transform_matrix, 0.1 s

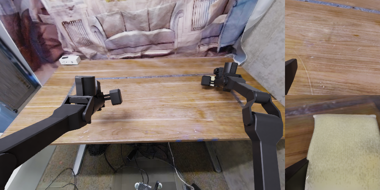R 670 -442 17, 77 -19 -62, -24 -97 0, 61. L 458 215 138, 82 -2 -57, 6 -99 13, 86. Camera 67 43 546, 69 -1 -72, -4 -100 -2
right matrix: 0.598 -0.237 0.766 0.670 -0.144 -0.972 -0.188 -0.442 0.788 0.002 -0.615 0.017; gripper: 0.061
left matrix: 0.568 0.061 0.821 0.458 0.140 -0.990 -0.024 0.215 0.811 0.128 -0.570 0.138; gripper: 0.086

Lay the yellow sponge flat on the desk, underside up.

right matrix: 0.596 -0.241 0.766 0.664 -0.148 -0.971 -0.190 -0.437 0.789 0.000 -0.614 0.022; gripper: 0.053
left matrix: 0.486 0.134 0.864 0.467 0.396 -0.915 -0.080 0.191 0.779 0.380 -0.498 0.138
